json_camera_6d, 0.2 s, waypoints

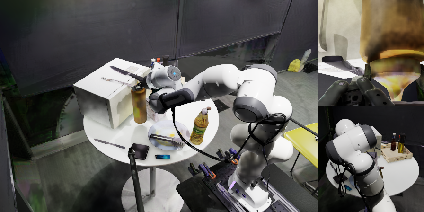R -116 -108 1293, -54 11 84, -75 41 -53, 60. Camera 1031, 0 -78 -63
{"arm": {"position": [-0.116, -0.108, 1.293], "rotation": [0.398, 0.907, 0.137, -0.745, 0.407, -0.528], "gripper": 0.060}}

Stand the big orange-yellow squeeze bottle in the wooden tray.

{"arm": {"position": [-0.117, -0.116, 1.289], "rotation": [0.385, 0.908, 0.163, -0.751, 0.411, -0.517], "gripper": 0.019}}
